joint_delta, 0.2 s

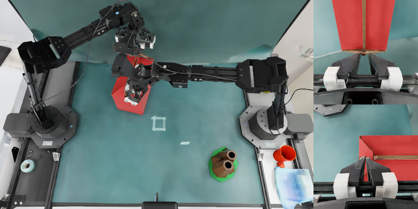R joints -7 25 -19 -6 50 8, 89 118 192, 14 55 -82, 97 -23 1, 0. L joints 36 21 -23 0 91 139, 271 88 204, 0 0 -100, 24 97 0, 16. Camera -304 -1 906, 42 1 -91, 0 -100 -1

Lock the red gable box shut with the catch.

R495489508499497500500 L495502502498498495502
